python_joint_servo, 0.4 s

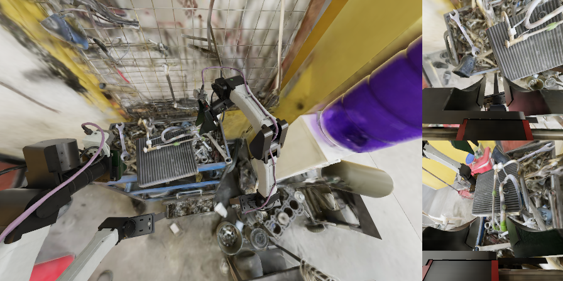R joints 17 130 128 -92 -70 -66, 348 -47 219, -30 89 -34, 88 13 -45, 66. L joints -11 55 65 -62 2 5, 218 266 236, 61 -16 -78, -28 -96 -2, 43. Camera 50 -6 731, 40 -15 -90, -17 -98 8
right.servo_j([0.300, 2.273, 2.229, -1.609, -1.224, -1.158])
right.gripper.move(0.066)
left.servo_j([-0.187, 0.952, 1.138, -1.078, 0.039, 0.088])
left.gripper.move(0.043)

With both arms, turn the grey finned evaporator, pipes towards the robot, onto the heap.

right.servo_j([0.301, 2.270, 2.219, -1.622, -1.226, -1.159])
right.gripper.move(0.067)
left.servo_j([-0.620, 1.131, 1.204, -0.989, -0.481, -0.438])
left.gripper.move(0.042)
